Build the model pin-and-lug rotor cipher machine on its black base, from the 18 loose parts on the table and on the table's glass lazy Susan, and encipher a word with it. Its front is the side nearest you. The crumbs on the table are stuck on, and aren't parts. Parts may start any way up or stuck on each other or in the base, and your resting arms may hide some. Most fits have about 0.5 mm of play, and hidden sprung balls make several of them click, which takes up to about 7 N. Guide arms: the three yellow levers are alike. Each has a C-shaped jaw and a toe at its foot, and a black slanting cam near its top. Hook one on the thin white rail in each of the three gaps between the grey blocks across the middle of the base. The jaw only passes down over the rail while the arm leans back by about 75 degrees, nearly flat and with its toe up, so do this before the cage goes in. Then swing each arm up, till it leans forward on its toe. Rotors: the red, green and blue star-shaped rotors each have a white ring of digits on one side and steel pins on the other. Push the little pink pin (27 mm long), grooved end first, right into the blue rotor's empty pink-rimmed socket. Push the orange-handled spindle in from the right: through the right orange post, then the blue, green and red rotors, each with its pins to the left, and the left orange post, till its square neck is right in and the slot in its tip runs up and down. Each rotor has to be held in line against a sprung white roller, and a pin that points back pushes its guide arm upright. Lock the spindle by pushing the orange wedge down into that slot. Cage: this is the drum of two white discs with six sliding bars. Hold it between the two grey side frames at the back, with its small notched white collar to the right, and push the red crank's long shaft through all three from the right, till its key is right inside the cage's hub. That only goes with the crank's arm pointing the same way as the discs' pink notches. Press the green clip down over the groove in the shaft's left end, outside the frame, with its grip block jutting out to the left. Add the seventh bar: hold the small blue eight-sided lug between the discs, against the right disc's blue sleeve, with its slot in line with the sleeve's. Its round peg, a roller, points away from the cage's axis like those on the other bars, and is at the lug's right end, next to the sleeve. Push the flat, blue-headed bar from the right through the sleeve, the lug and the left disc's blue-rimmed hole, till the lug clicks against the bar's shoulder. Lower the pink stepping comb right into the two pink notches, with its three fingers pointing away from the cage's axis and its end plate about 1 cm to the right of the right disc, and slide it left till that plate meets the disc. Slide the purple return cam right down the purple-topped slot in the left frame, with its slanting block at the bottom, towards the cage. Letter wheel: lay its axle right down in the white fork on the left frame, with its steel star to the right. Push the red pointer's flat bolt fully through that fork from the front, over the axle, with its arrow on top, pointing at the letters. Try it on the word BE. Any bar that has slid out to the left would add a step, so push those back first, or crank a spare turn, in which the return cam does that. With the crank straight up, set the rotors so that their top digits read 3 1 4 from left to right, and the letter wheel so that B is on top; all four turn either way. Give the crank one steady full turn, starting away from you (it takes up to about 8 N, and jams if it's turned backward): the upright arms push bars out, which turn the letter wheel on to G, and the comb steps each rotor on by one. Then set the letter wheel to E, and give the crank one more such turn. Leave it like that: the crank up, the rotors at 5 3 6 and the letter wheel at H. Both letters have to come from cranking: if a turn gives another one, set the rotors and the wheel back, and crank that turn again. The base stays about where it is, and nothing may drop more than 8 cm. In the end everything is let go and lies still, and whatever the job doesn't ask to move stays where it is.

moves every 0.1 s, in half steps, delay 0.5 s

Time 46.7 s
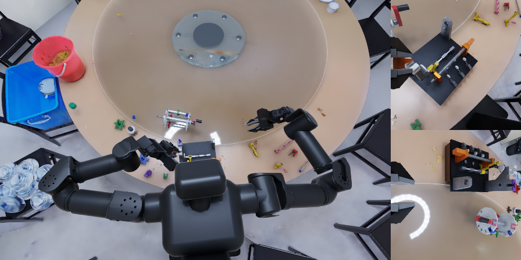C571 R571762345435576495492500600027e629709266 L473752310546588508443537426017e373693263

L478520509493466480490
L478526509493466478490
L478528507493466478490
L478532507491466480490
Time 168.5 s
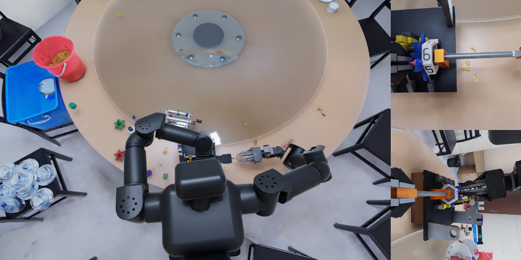C571 R558788309404525491490501600014e624711282 L509783302501599511507511401006e444704319

L508498504
L508498504
L508498504
L508498504
L508498504
L508498504
L504498502502498498540
L500498500502498498540
L494502500502500500540
L490504504500498502540
L492486504500498502540
L492468502502500502540
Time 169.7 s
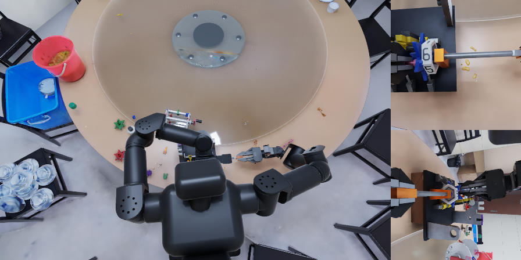C571 R558788309404525491491501600014e624711282 L510783302502599511508511401010e444704319

L488440504504498500527
L482422503502496500514
L453422519506490498500
L425432532508484496500
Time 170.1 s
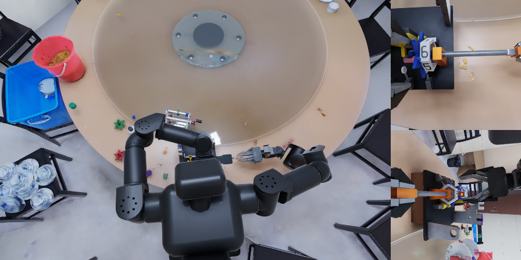C571 R558788309404525491491501600014e624711282 L510782301503599511508510401067e443703319

L417458534506482498500
L427478534504482498500
L429486530502482496500
L453492519502490498500
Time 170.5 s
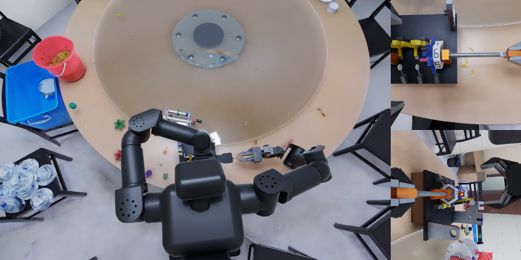C571 R558788309404525491491501600014e624711282 L508768300504599510511510401102e440694320

L453498521504490498500e447486476
L437500526504486498500e431492464
L423500532504482498500
L453502519500488498500
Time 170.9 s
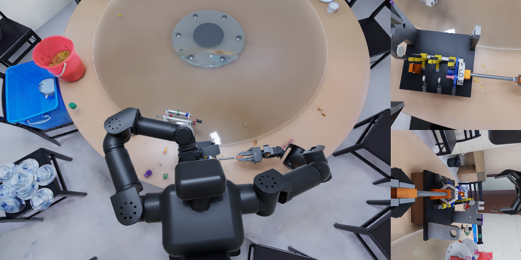C571 R558788309404525491491501600014e624711282 L493760305506599513523512403102e422687317

L453504519500488498500
L437508526502484498500
L427508530502482498500
L453506517500490498500
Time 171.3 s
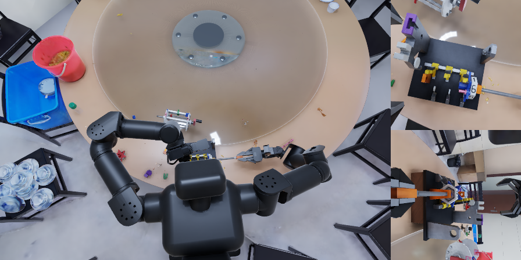C571 R558788309404525491491501600014e624711282 L482758310507598516532513406102e408686310

L453508517502488498500
L439512524502484498500
L427512528502482498500
L453508519502488498500
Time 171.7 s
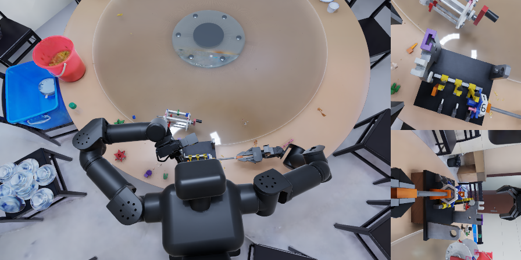C571 R558788309404525491491501600014e624711282 L471758315508598518541513410102e397688302

L451510519500488498500
L437516524500486498500e467496451
L425516530502482498500e464492443
L451510517502488500500
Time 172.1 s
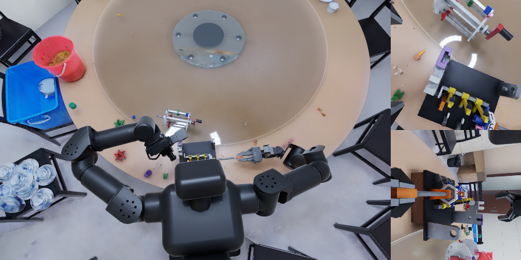C571 R558788309404525491491501600014e624711282 L461759319510598520549513414102e388691293

L452512515500488500500
L439518524500484496500
L425520528502480496500
L450514515500488500500
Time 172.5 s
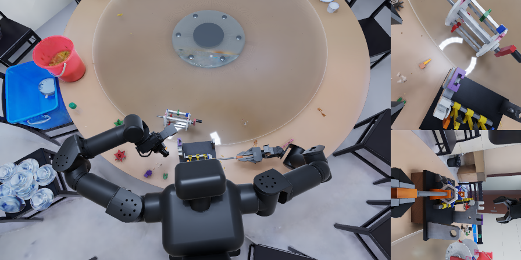C571 R558788309404525491491501600014e624711282 L451761324511597522557512419102e382692284

L450516515500488500500
L437520524500486498500
L425524526500482498500
L452518515500488498500
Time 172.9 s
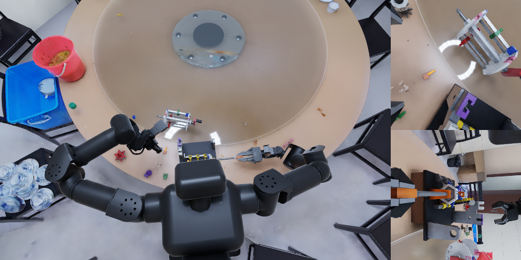C571 R558788309404525491491501600014e624711282 L440763329512596524564511424102e377692276

L450520513500488498500
L437524522500484498500
L425530524500480498500
L450522511498488500500
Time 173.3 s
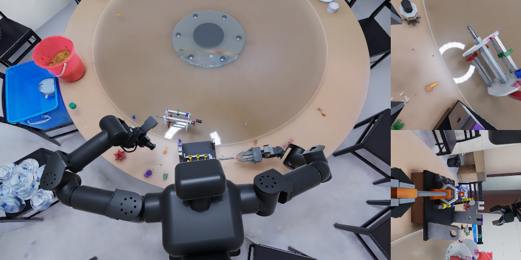C571 R558788309404525491491501600014e624711282 L430766333512596526571510430102e375692269

L450524509498488500500
L439530520500486498500
L425536520498482498500
L450526509496488500500
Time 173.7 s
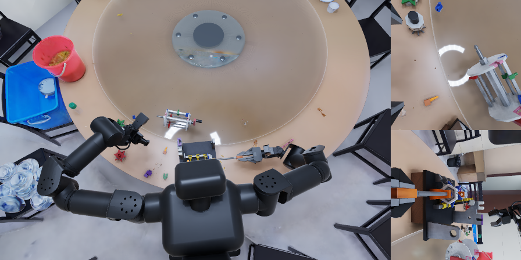C571 R558788309404525491491501600014e624711282 L420768339512595529577509437102e373692264

L450526511498488500500
L441532520500486498500
L427540520498482498500
L450530507498488498500
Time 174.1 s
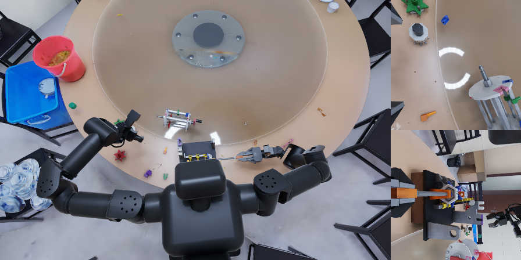C571 R558788309404525491491501600014e624711282 L411772344512594531582508444102e373693262

L452530509498490498500
L441538518498486498500
L431544522498482500500
L454532509498490500500
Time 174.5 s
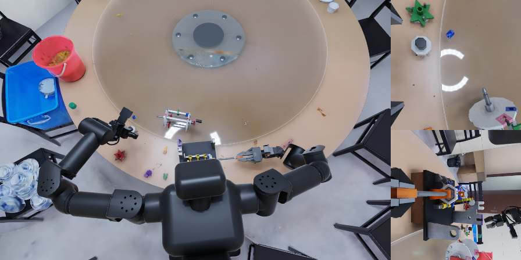C571 R558788309404525491491501600014e624711282 L401776349512594533587506451102e373693262

L454534509498490500500
L445542518498486498500
L435550520498484498500
L454536507498490502500
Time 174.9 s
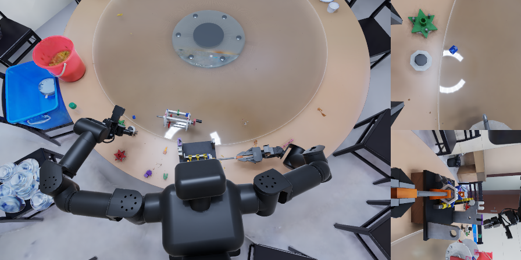C571 R558788309404525491491501600014e624711282 L392781354512593535591504459102e374695264

L458540507496492502500
L453550519498490500500
L447556518498488500500
L458542505496490500500
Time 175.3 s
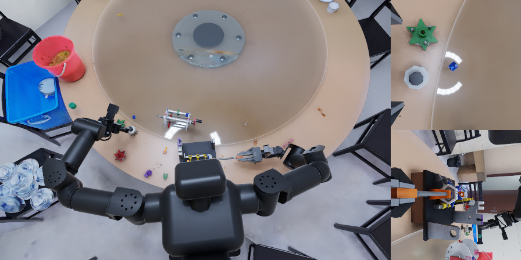C571 R558788309404525491491501600014e624711282 L383787360512592537594501466102e375697268

L470540503496494502500
L478540505
L480540501496496502500
L478534499
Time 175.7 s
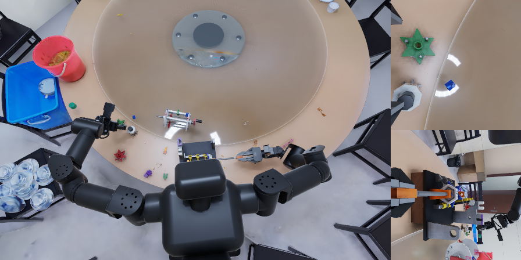C571 R558788309404525491491501600014e624711282 L376794365511592539596500472102e378701273

L482528497
L482524495498498502500
L484522494
L482520493
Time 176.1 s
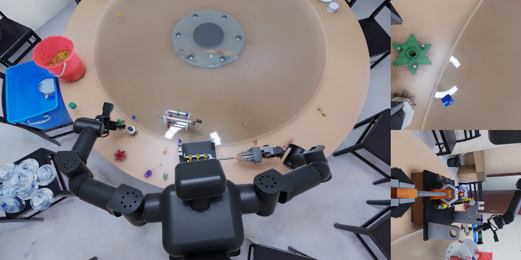C571 R558788309404525491491501600014e624711282 L373800369511592539597499475102e381705279

L486518492496498504500
L484518492496496504500
L484520492
L486514490
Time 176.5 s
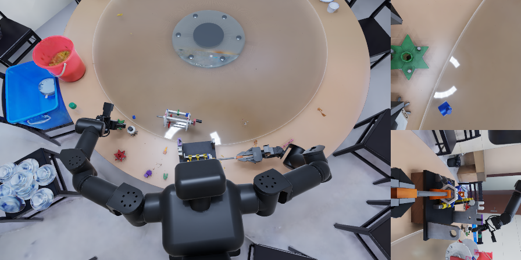C571 R558788309404525491491501600014e624711282 L372804371511591539597498476102e383707282

L486510488
L486508488
L488508488
L488508488
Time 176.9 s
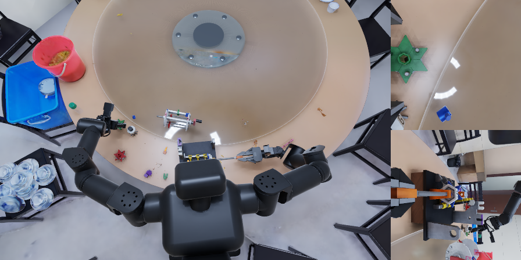C571 R558788309404525491491501600014e624711282 L371806372510591539597499477102e385709283

L488508488
L490504490
L494502494
L496502496
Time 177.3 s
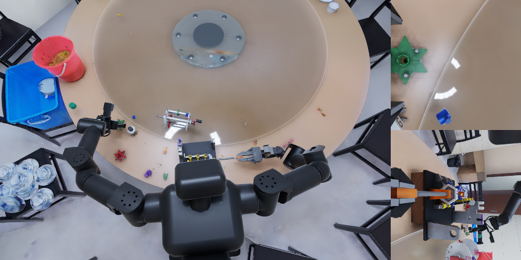C571 R558788309404525491491501600014e624711282 L371807372510591539597499478102e385709284

hold
hold
L500514504
L500526508500502500500
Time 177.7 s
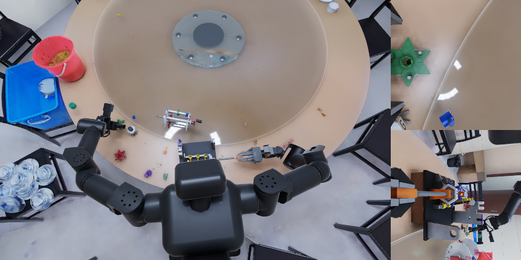C571 R558788309404525491491501600014e624711282 L370807371509592538598499478102e385709284

L504528508
L502522506498502500500
L502516506
L502508504
L500508502
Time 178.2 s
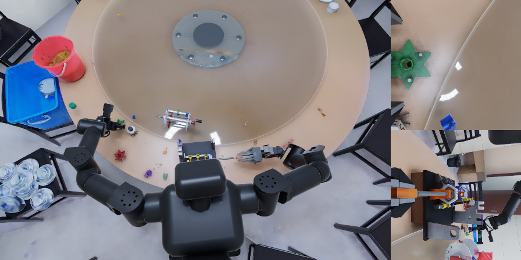C571 R558788309404525491491501600014e624711282 L369809371509592538597500478102e386710285

L500510504
L504512504
L504512504
L502510504
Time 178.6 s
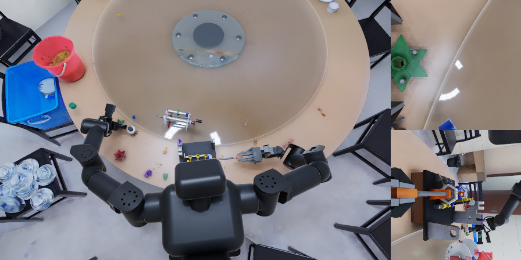C571 R558788309404525491491501600014e624711282 L370813372510592537597499476102e390713288

L502506504
hold
hold
hold
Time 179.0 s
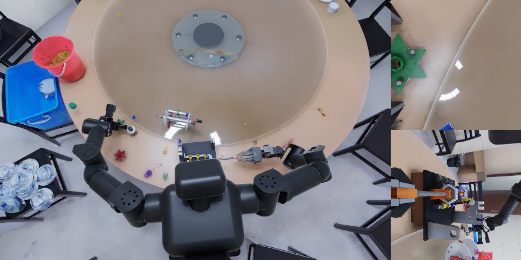C571 R558788309404525491491501600014e624711282 L370815373509592537597500477102e391714289

hold
L502500500500502500460
L500500500500502500460
L500500500500500500460
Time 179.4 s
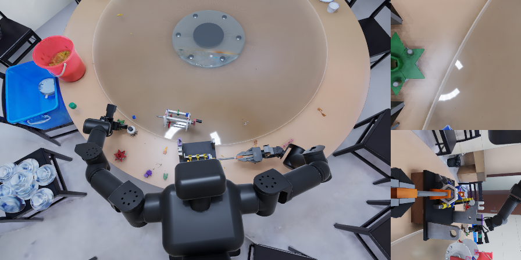C571 R558788309404525491491501600014e624711282 L370816373509592537597500477102e393715290

L500498500500500500460
L500498500500500500460
L500500500500500500460
hold
hold
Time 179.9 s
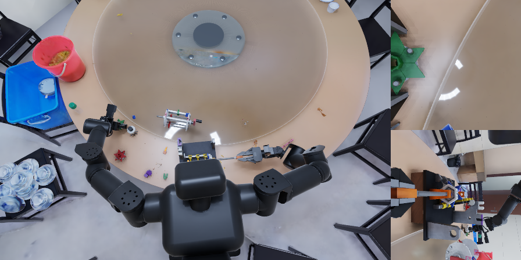C571 R558788309404525491491501600014e624711282 L370816373510592537597499476083e393715290

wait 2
L500480500
L500460500
L508430498
L520412491502504498490
L539404481504508498490
L555408470504510500490
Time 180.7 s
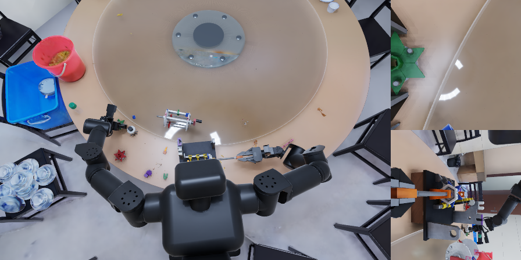C571 R558788309404525491491501600014e624711282 L370816373510593537597499476083e392714290

L573420458502516498490
L579430454502516498490
L571456454502514500490
L563472460502512500490
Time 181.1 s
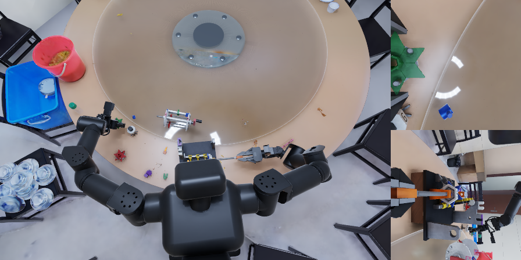C571 R558788309404525491491501600014e624711282 L372802370510593536597499475083e384706283

L559482458500512498490
L537486477502508498490
L535496477502506500490
L549504467502510500490
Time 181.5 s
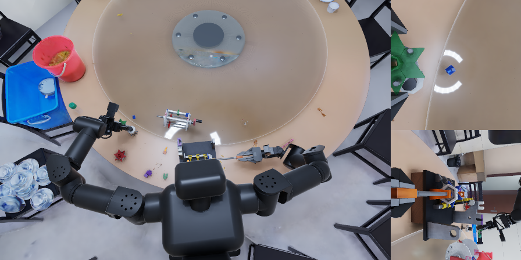C571 R558788309404525491491501600014e624711282 L386788361513592536594499466083e376698271

L561510456500512500490
L537510471498506500490
L537518473498508498490
L545528467500510500490
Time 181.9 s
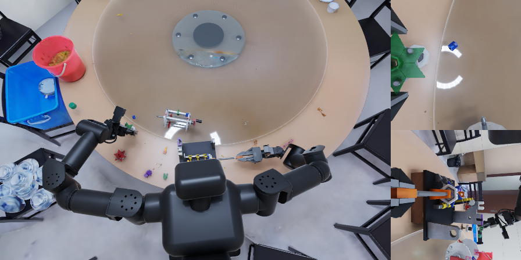C571 R558788309404525491491501600014e624711282 L396785354516592535592499460083e374696265

L555536454500510500490
L533524471
L529532473498506500490
L535544473500506500490
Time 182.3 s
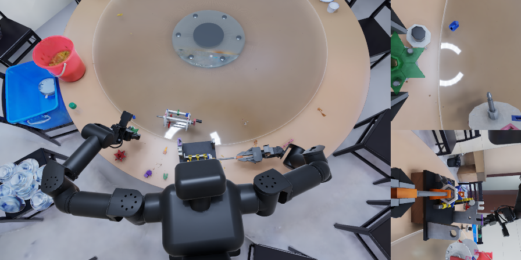C571 R558788309404525491491501600014e624711282 L405786348518592535589499454083e373696262

L543552465498508498490
L527536475498506500490
L518532485
L514534492
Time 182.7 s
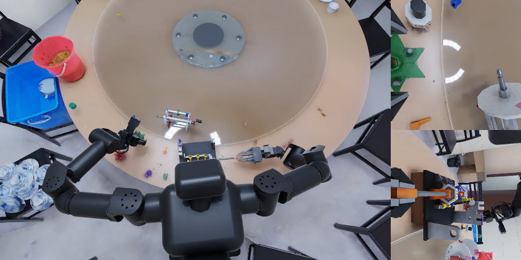C571 R558788309404525491491501600014e624711282 L413792342520592534587500450083e373697261

L510536488498502500490
L508528490
L506522494
L504518496500502500490
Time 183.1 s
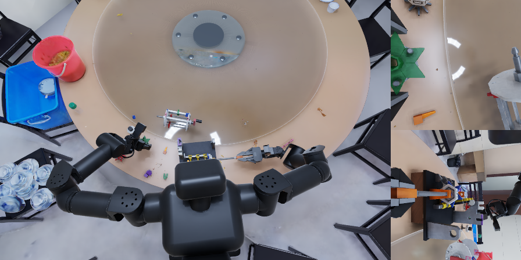C571 R558788309404525491491501600014e624711282 L419800337521592533584500447083e374700262

L504516496
L506514494
L504514496
L502514496
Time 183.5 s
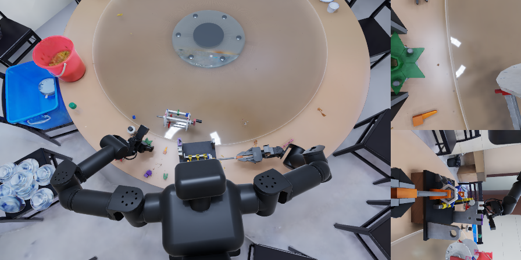C571 R558788309404525491491501600014e624711282 L421806336522592532584499446083e375702264

L504512496e502512496
L502508496
hold
hold
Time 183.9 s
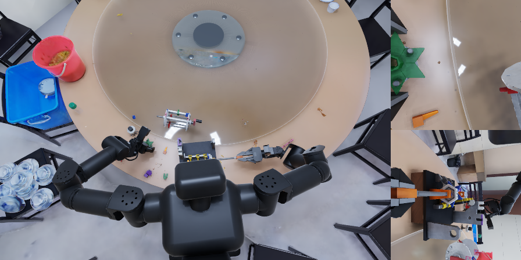C571 R558788309404525491491501600014e624711282 L422809335522592532584499445083e375704264

hold
hold
hold
hold
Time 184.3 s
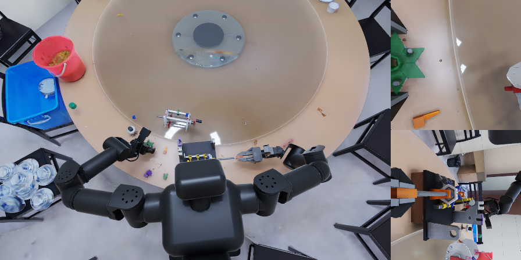C571 R558788309404525491491501600014e624711282 L422811335522592532584499445083e375705264

L500508502
L500516502502502498490
L502518498
L500514494
L502512496
L502512498
L502512496
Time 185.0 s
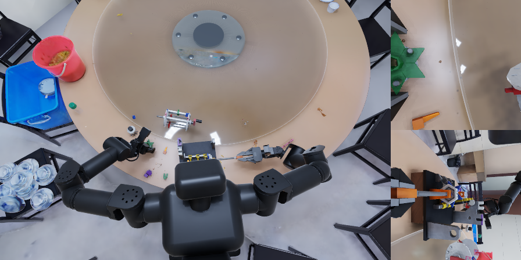C571 R558788309404525491491501600014e624711282 L422811335522592533583500445083e376706264

L502512496
L500514496
L500510496
L500504496
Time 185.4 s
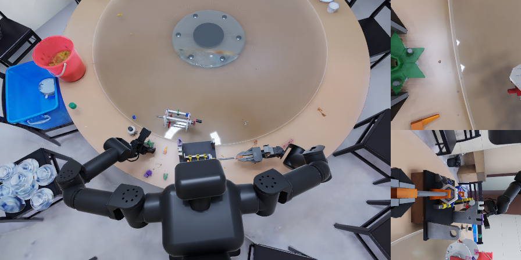C571 R558788309404525491491501600014e624711282 L422814336523592533583500444083e376707265

L502502496
L502502496
L502502496
hold
